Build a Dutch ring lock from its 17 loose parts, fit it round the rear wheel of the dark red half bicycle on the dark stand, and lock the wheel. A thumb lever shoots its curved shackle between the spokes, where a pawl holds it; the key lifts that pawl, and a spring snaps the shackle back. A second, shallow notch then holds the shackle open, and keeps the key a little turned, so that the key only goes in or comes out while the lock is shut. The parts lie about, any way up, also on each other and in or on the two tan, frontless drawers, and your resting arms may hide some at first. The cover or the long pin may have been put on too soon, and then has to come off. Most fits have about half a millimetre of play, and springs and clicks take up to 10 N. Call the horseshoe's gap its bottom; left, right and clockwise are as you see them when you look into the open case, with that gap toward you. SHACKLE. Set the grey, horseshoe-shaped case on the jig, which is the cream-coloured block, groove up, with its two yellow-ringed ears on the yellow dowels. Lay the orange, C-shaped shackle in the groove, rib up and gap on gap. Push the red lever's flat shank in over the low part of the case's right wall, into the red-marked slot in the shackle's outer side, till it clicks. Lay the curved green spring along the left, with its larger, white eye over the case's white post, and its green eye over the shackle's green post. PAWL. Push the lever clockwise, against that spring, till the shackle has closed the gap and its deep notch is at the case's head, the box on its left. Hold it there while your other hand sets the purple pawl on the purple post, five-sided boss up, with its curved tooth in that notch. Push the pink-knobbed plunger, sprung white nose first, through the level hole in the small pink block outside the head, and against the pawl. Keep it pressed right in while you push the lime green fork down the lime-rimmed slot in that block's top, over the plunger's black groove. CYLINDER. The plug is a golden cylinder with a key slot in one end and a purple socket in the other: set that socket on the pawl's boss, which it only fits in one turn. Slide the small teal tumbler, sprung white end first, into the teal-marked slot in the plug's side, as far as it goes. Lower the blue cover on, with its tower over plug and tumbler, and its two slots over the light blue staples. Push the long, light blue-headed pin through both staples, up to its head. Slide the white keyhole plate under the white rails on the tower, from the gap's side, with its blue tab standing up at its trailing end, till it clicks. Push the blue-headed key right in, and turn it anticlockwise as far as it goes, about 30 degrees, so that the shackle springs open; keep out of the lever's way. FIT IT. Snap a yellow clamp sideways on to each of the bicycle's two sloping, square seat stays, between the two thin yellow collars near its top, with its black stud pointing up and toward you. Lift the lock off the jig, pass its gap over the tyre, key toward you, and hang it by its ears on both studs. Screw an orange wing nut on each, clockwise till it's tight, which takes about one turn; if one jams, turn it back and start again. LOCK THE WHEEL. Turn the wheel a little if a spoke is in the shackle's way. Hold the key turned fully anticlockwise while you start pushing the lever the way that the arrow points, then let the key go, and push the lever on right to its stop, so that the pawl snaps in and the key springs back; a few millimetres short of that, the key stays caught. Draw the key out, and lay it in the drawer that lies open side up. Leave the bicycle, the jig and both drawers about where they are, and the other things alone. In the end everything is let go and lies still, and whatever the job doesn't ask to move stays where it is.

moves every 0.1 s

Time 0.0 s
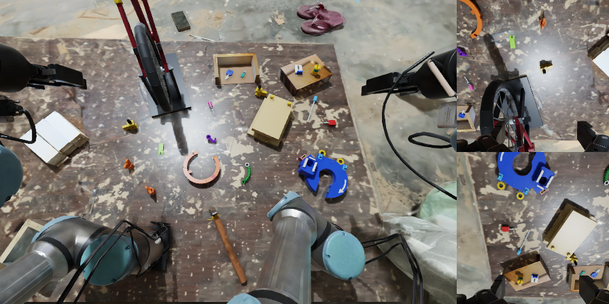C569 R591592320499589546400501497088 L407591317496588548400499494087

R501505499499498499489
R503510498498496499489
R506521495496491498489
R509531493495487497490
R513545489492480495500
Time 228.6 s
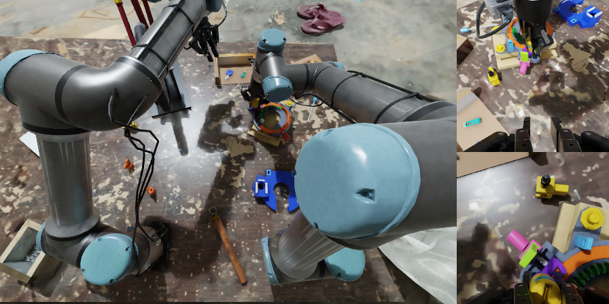C569 R530674364500600501598500481031 L486643397539587469437501423028

R499506493
R499506493
R498507493
R497507493
R497508493
R497508494
R498509494
R498510494
R498510494
R498509494
R498509494
R498509494
R498508494
R498508494
R498508494
R498507494
R499507495
R499507495
R499506495
R499506495
R499506495
R499506495
R499506495
R499505495
R499505495
R499505495
R499505495
R499505495
R499505495
R499505495
R499498495
R499491495
R498479495
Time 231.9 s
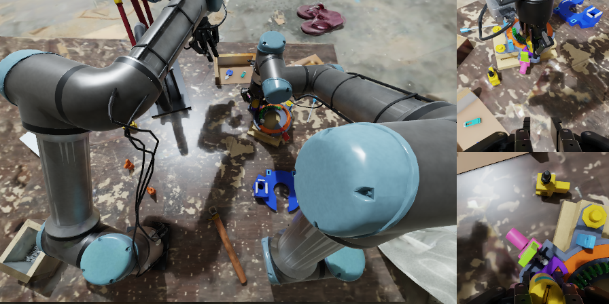C569 R530675363500600500598500482031 L486643397539587469437501423028

R498468496498501500490
R496466497499505500490
R494467500501508499490
R489477497501515498490
R484486495502522497490
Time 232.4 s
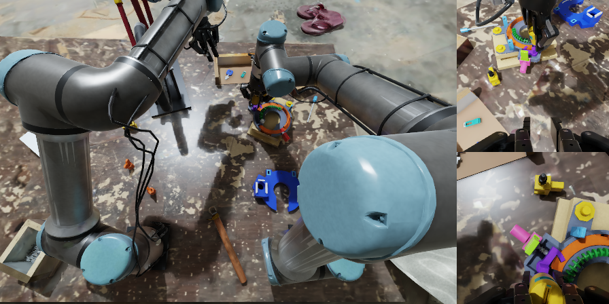C569 R529667361500600499597499476031 L486643397539587469437501423028

R477497491503531496490
R471506489503540495490
R465513486504547494490
R461519484504552493490
R459523482504556493490
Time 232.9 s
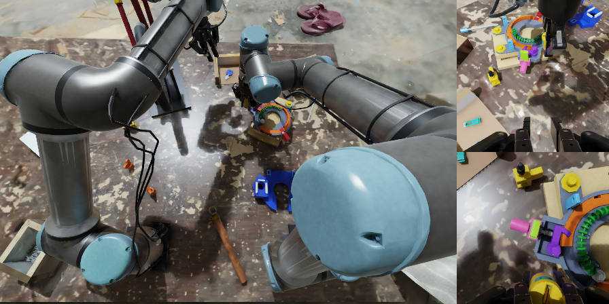C569 R520669358506600501579496439031 L486643397539587469437501423028

R457524482504558492490
R457525482504559492490
R456524482505559492490
R457524482504558492490
R458524482504557492490
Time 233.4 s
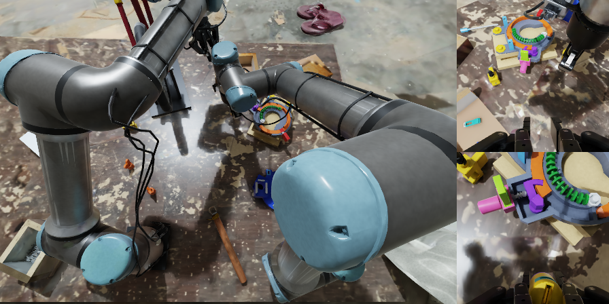C569 R507676352514599499530494405031 L486643397539587469437501423028

R462525484504550493490
R467526486504544494490
R475527490503533495490
R482529493502524496490
R488530496501515498490
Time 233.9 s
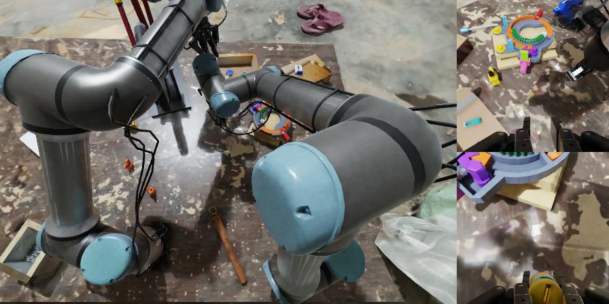C569 R498685348519598495488497401031 L486643397539587469437501423028

R493530498501509499490
R496526499501505499490
R498523499
R499519499
R500517500
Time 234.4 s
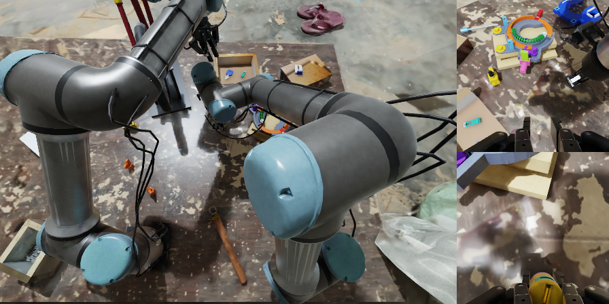C569 R497692347520598494482498402031 L486643397539587469437501423028

R500512500
R500508500
R500504500
hold
hold
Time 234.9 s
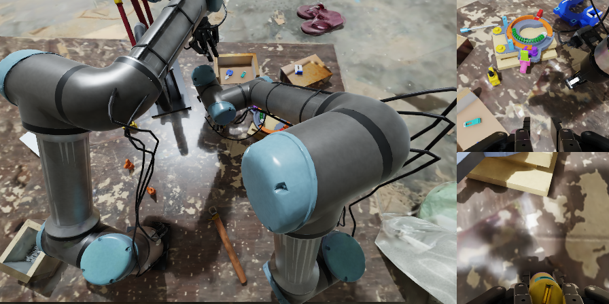C569 R497695347520598495482498402031 L486643397539587469437501423028

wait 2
R500501498
R500501497
R499502497498500500490
R499502497
R499502496
R499503495
R499503494
R499503494
R499503494498500500514
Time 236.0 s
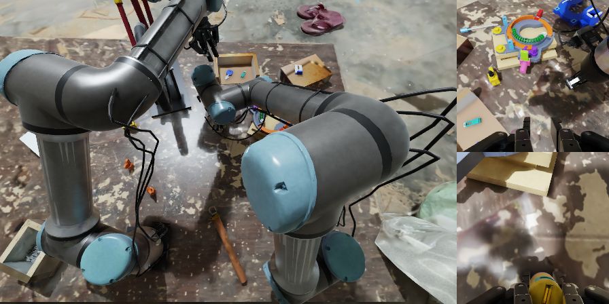C569 R497695347520598495482498402031 L486643397539587469437501423028

R499503495498500500512
R499503495498500500512
R500500500500500500512
R500500500500500500507
hold
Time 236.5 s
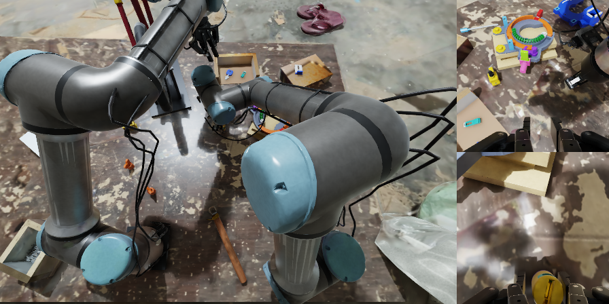C569 R497695347520598494482497402043 L486643397539587469437501423028

hold
hold
hold
R500499500500500500515
R500499500500500500515
R500499500500500500515
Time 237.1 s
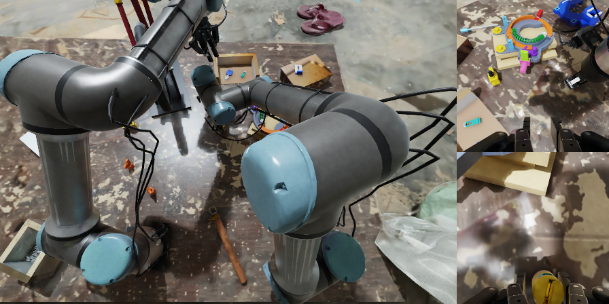C569 R497695347520598494482498402050 L486643397539587469437501423028

R500499500500500500514
hold
hold
hold
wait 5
R500493500
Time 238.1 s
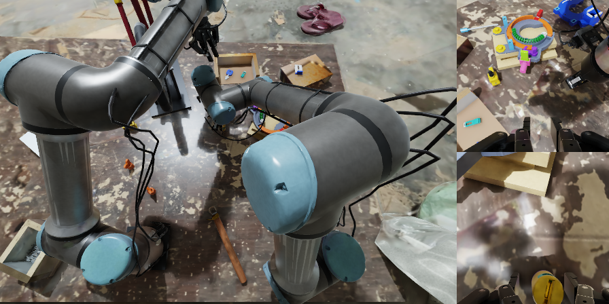C569 R497695347520598494482497402058 L486643397539587469437501423028

R500486500
R500477499501500502500
R499470499501500504500
R498466499503499511500
R498465498505498516500
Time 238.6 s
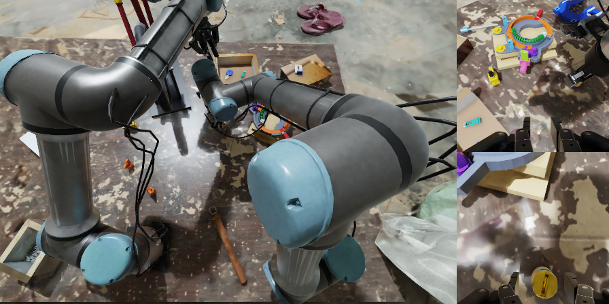C569 R496687347516599495482498402058 L486643397539587469437501423028

R498470497505498517500
R498476498505498517500
R499484498504499512500
R500491499502499508500
R500496499501499504500
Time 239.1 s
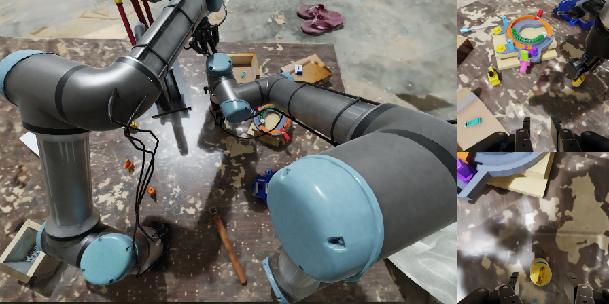C569 R496680346501600500483500401058 L486643397539587469437501423028

hold
hold
hold
hold
hold
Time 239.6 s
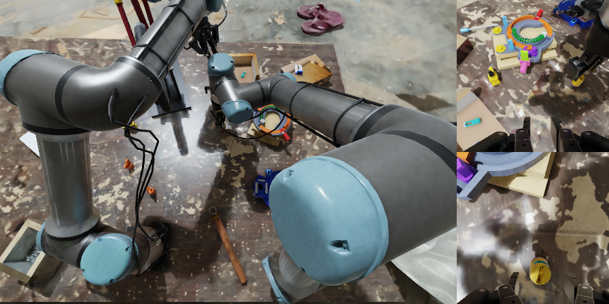C569 R496680346500600500484500401058 L486643397539587469437501423028

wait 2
R500507500500501500500
R500514500
R500524500500503500500
R500532500500504500500
R500532500500504500500
R500530500
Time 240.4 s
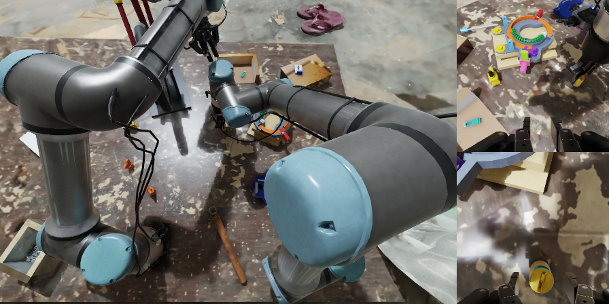C569 R496687346500600500482500402058 L486643397539587469437501423028

R500526500
R500522500
R500516500
R500511500
R500506500
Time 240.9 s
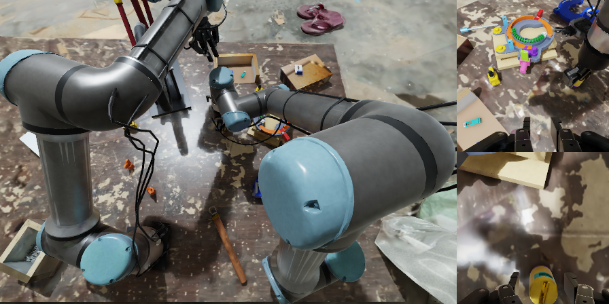C569 R496692346500600500481500402058 L486643397539587469437501423028

R500504500
hold
hold
hold
hold
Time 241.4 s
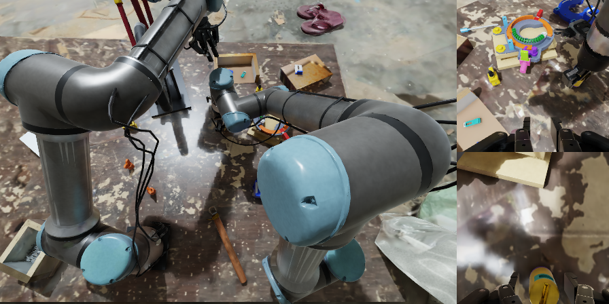C569 R496694346500600500481500402058 L486643397539587469437501423028

hold
hold
R500499500500500500460
R500499500500500500460
R500499500501500500460
hold
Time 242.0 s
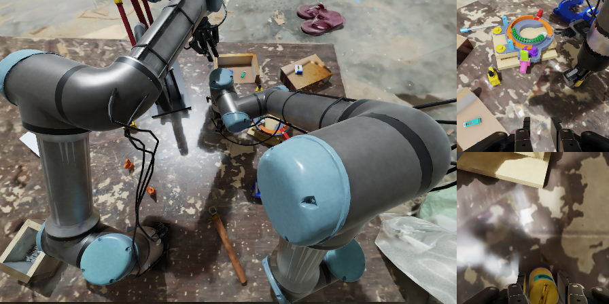C569 R496693346500600500480500402037 L486643397539587469437501423028

R500498501501500500460
R500499500500500500469
R500500500500500500469
R500500500500500500469
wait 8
R500494500
R500487500
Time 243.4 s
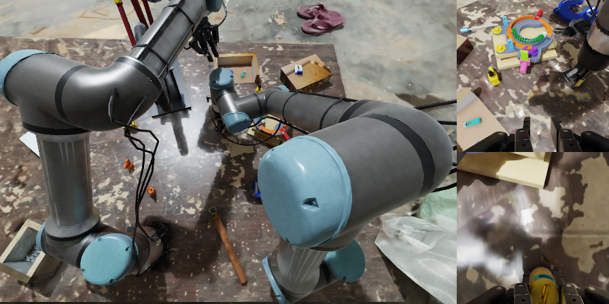C569 R496693346500600500480500402031 L486643397539587469437501423028

R501476500
R501468501500502500490
R505464503500507500490
R509464505500512500490
R517465509500522501490
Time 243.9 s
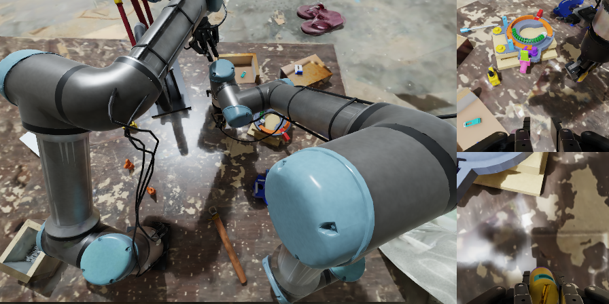C569 R497684346500600500476500403031 L486643397539587469437501423028

R524467512500530501490
R531468515500540501490
R537468517500547501490
R541468519500553500490
R543468520500555500490
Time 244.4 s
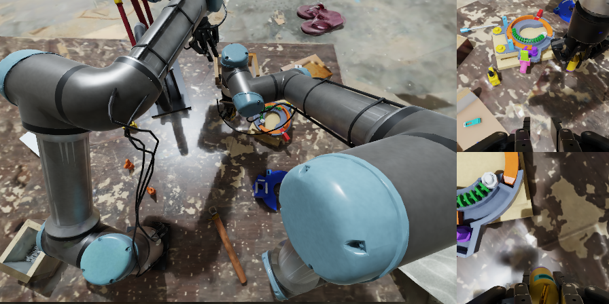C569 R506675351500600500439500421031 L486643397539587469437501423028

R544468520500557500490
R545468520500557500490
R545468520500558500490
R545468521500558500490
R542470520501554500490
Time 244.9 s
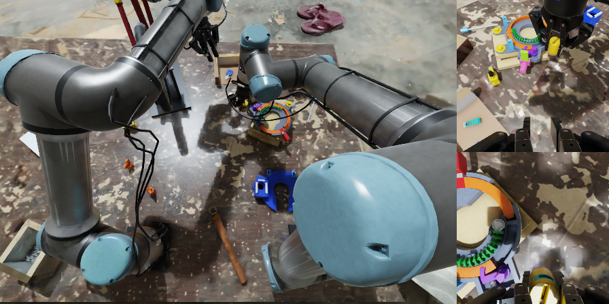C569 R519666357500600500405500469031 L486643397539587469437501423028

R540473518501551500490
R534480515501543500490
R528486513500536500490
R521496510500526500490
R515505507500518500490
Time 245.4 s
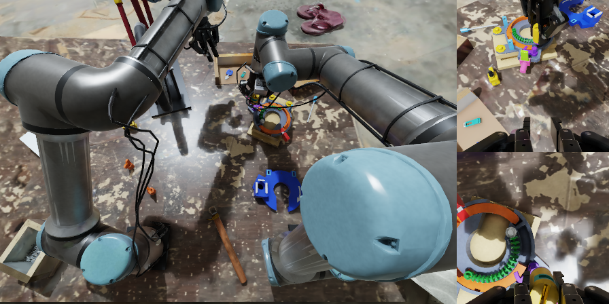C569 R528660361500600500401500512031 L486643397539587469437501423028

R509512505500511500490
R505518503500506500490
R503517501500503500490
R502513501
R501508501
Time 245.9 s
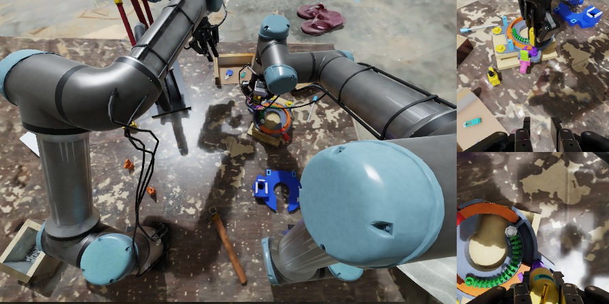C569 R530664362500600501402500519031 L486643397539587469437501423028

R501505500
R501503500
R501502500
hold
hold
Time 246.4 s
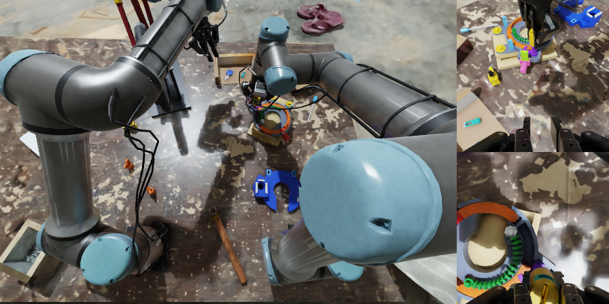C569 R530665362500600501402500519031 L486643397539587469437501423028

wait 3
R500501500
R500503500
R500505500500499500490
R500506499
R500506499
R500505499
R500505500
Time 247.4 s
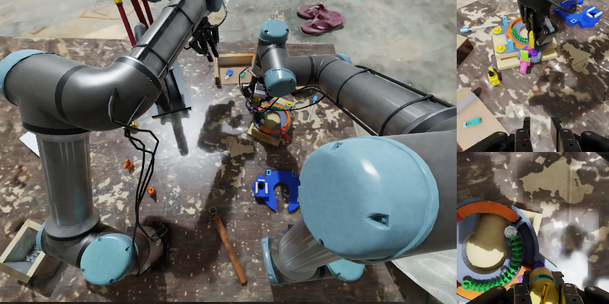C569 R530667362500600501402500519031 L486643397539587469437501423028

R500505500
R500504500
R500504500
R500503500
R500504500
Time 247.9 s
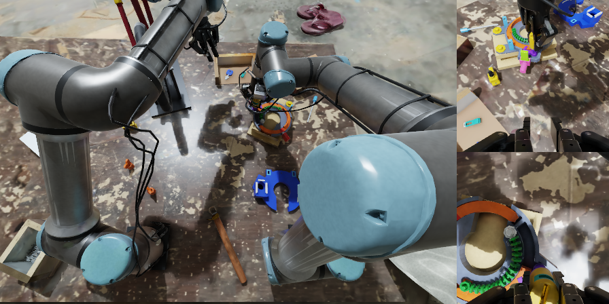C569 R530668362500600501402500519031 L486643397539587469437501423028

R500504500
R500504500
R500503500
R500503500
R500503500
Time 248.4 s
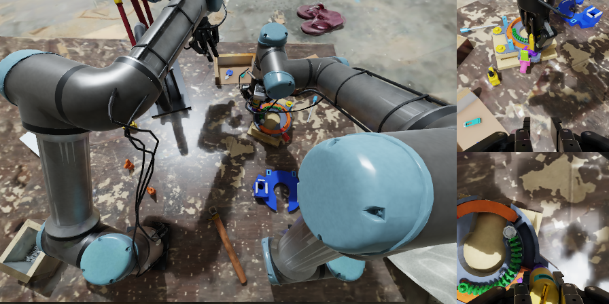C569 R530669362500600501402500519031 L486643397539587469437501423028

R500504500
R500503500
R500502500
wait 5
R500502500
R500503500
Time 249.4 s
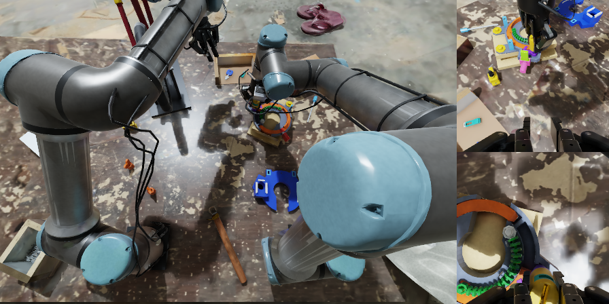C569 R530670362500600501402500518031 L486643397539587469437501423028

R500504500
R500504500
R500503500
R500503500
R500503500
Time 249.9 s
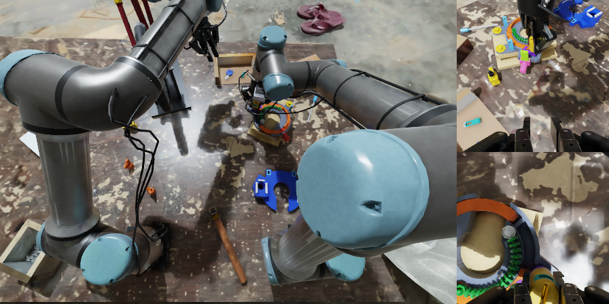C569 R530671362500600501402500518031 L486643397539587469437501423028

R500504500
R500504500
R500504500
R500504500
R500504499
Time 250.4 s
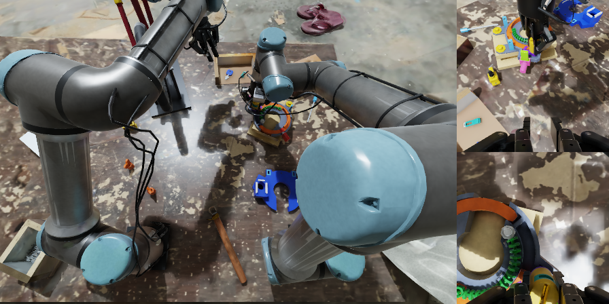C569 R530672362500600501402500518031 L486643397539587469437501423028

R500504499
R500504499
R500503499
R500502499
hold
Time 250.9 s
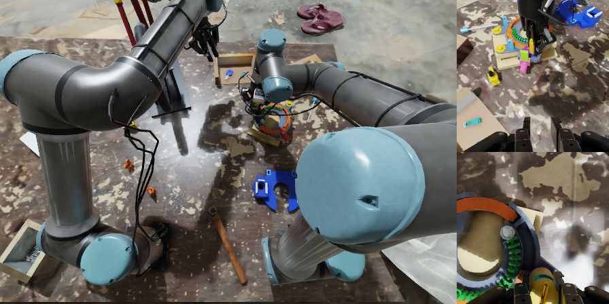C569 R530673362500600501402500518031 L486643397539587469437501423028

hold
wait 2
R500501500500499500514
R500501500500499500512
R500501500500499500512
R500500500500500500512
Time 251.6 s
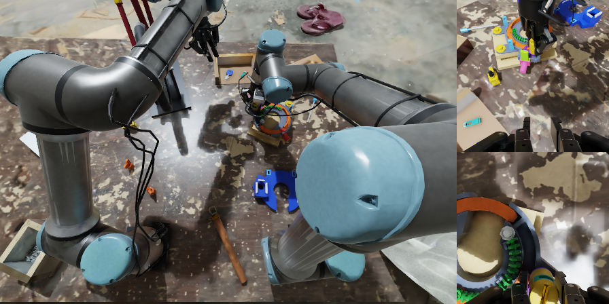C569 R530673362500600501402500518040 L486643397539587469437501423028

R500499500500500500507
hold
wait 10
R500494500
R500488500
R500476500 L502502502500496500511
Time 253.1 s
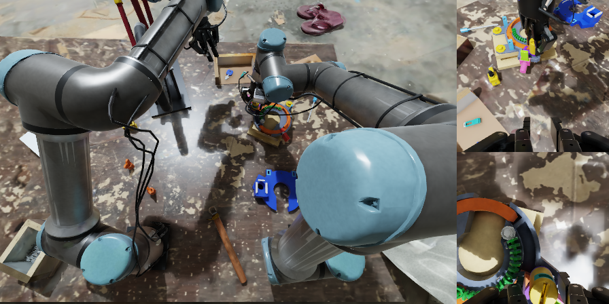C569 R530672362500600501402500518043 L486643397539587469437501422028

R500466500 L504505503500493501511
R501459499 L510510507499484503511
R502456498 L514513510499477504511
R506460494500502500500 L522519515498467507500
R509465490 L527524519498459508500
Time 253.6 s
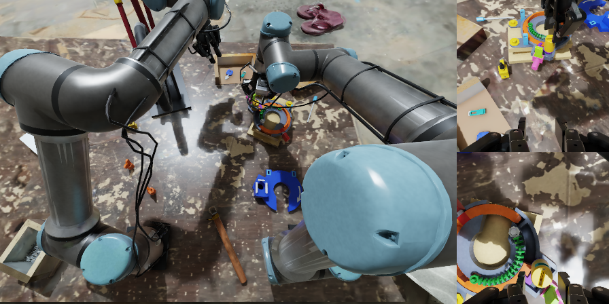C569 R531661362500600501402500518043 L489646400541588475452498412039

R516472483500503500500 L531529522498452510500
R521477476500504500500 L534531524497448511500
R532481465500506500500 L535533525497445511500
R541482455500507500500 L536533526497443511500
R551482443500509500500 L537534526497443511500
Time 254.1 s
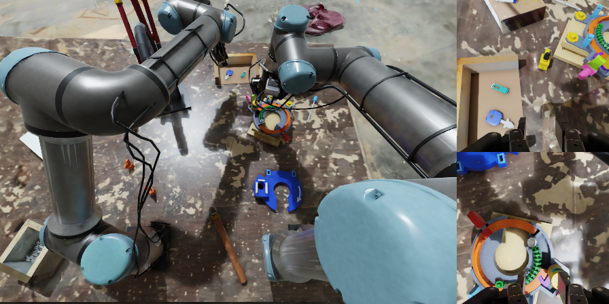C569 R539653354500600501403500523043 L499656408538592494504492400039

R559480434500510500500 L537534527498442511500
R562480430500510500500 L537536526497442512500
R563480429499510500500 L536537526497442512500
R556483436499509500500 L535536525497443512500
R550485443499508500500 L535534526498444511500
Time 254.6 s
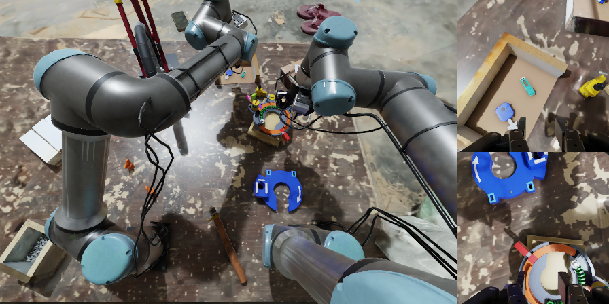C569 R557646335500600501406500533043 L510666415524597510561493421039

R538489455500506500500 L531531523498450510500
R529492466500505500500 L528528520499456509500
R518496477500503500500 L522522515499466507500
R511498486 L517517511499474505500
R506500492 L511511507499483503500
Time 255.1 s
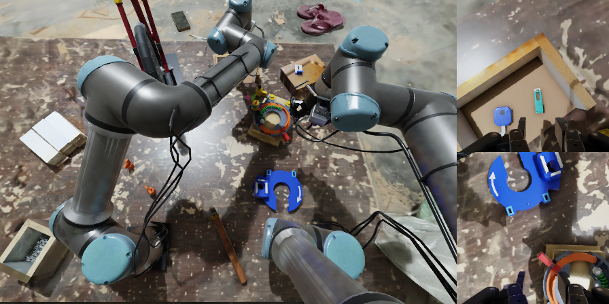C569 R566643325501600501408500538043 L517674421510598516589499454039

R503501496 L507507504499490502500
R501501498 L504504502500495501500
R500501499 L502503501
L501502501
hold
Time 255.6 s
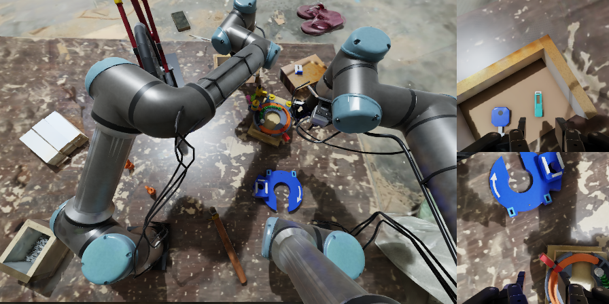C569 R566644325501600501408500538043 L518675422508598516591500459039

hold
hold
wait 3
L500506500
L500512500
L501524501
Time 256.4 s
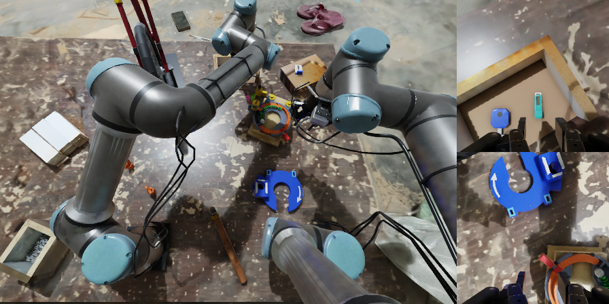C569 R566644325500600501408500538043 L519676423508598517591500460039

L500536501499499500500
L501540502
L501542503
L501536503
L501530503
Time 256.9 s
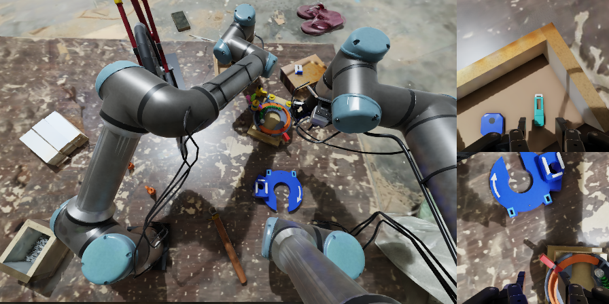C569 R566644325500600501408500538043 L519687423508598516592499460039

L500524502
L500520502
L499513502
L499509501
L499505501
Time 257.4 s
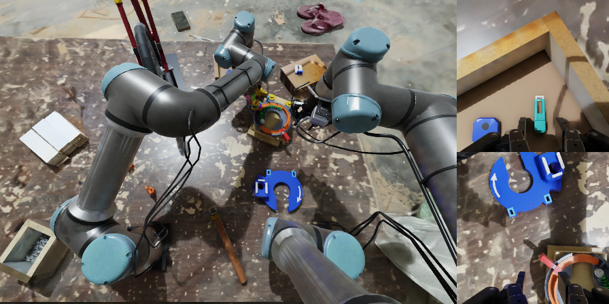C569 R566644325500600501408500538043 L520692424507598516592500460039

L499502501
hold
hold
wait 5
L500500499500500501460
L500500499500500501460
